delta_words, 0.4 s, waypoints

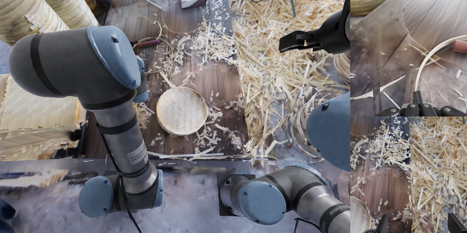R 305 343 310, 4 86 51, 100 -3 -3, 79. L -275 739 593, -32 72 62, 89 1 45, 1. Camera 769, -3 94 34, 100 4 0

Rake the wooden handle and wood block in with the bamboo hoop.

R left 80 down 70 away 80 tipaway 12 ccw 23 tipright 20 close 30 L right 50 up 60 away 30 tipnear 6 cw 3 tipright 3 close 1
